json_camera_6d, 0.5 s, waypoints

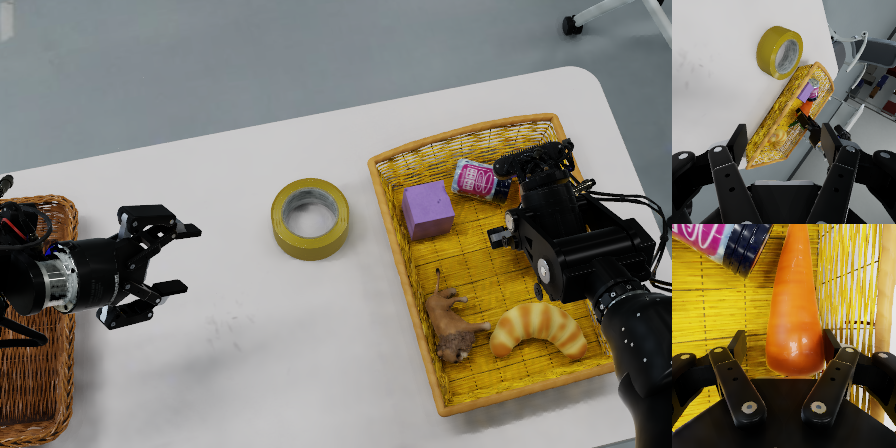R 285 9 1189, 17 9 98, 95 -29 -14, 71. L -173 40 971, 67 -9 73, 29 -88 -38, 72. Camera 1107, 0 -43 -90
{"right": {"position": [0.285, 0.009, 1.189], "rotation": [-0.273, -0.953, 0.134, 0.947, -0.290, -0.135], "gripper": 0.071}, "left": {"position": [-0.173, 0.040, 0.971], "rotation": [-0.681, -0.465, 0.565, 0.288, -0.880, -0.377], "gripper": 0.072}}

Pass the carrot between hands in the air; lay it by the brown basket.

{"right": {"position": [0.295, 0.008, 1.189], "rotation": [-0.270, -0.953, 0.138, 0.946, -0.289, -0.144], "gripper": 0.008}, "left": {"position": [-0.174, 0.040, 0.972], "rotation": [-0.686, -0.460, 0.563, 0.283, -0.882, -0.376], "gripper": 0.071}}
